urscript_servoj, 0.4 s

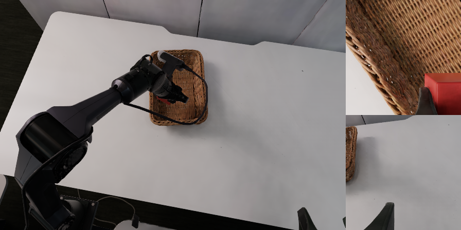R joints 10 -1 -31 -2 65 11, 106 -303 282, 85 11 -51, 3 -99 -16, 99. L joints -28 115 -83 3 43 -9, 410 100 122, 28 -12 -95, -36 -93 1, 49. Camera 86 25 833, 33 6 -94, 18 -98 0
servoj([0.1705, -0.0232, -0.5330, -0.0413, 1.1307, 0.1971]) # right
rq_move(0) # right
servoj([-0.4857, 2.0139, -1.4489, 0.0551, 0.7587, -0.1568]) # left
rq_move(128) # left

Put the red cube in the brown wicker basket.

servoj([-0.5083, 2.1433, -1.6720, 0.1362, 0.8525, -0.3742]) # left
rq_move(168) # left
